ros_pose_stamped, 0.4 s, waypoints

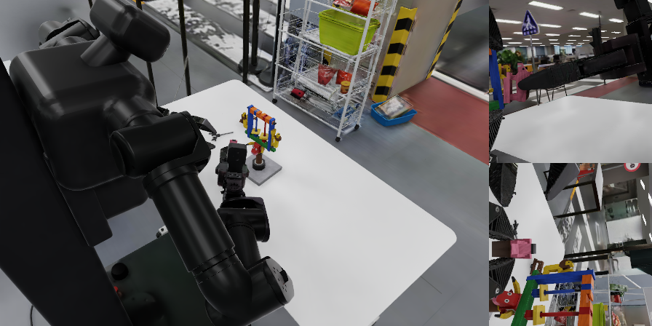R 325 -6 188, 59 79 -17, 78 -61 -13, 17. L 299 49 204, 59 -79 -14, -2 16 -99, 64. Camera -163 -689 924, 45 57 -69, 79 -61 1
right_pose: {position: {x: 0.3253, y: -0.0059, z: 0.1882}, orientation: {x: -0.703, y: -0.298, z: -0.557, w: 0.326}}
right_gripper: {position: 0.0174}
left_pose: {position: {x: 0.2995, y: 0.0493, z: 0.2040}, orientation: {x: -0.211, y: 0.725, z: -0.614, w: 0.231}}
left_gripper: {position: 0.0643}

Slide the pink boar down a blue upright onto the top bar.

right_pose: {position: {x: 0.4053, y: -0.0356, z: 0.3171}, orientation: {x: -0.622, y: -0.472, z: -0.478, w: 0.403}}
right_gripper: {position: 0.0000}
left_pose: {position: {x: 0.2952, y: 0.0520, z: 0.2031}, orientation: {x: -0.213, y: 0.726, z: -0.613, w: 0.228}}
left_gripper: {position: 0.0936}
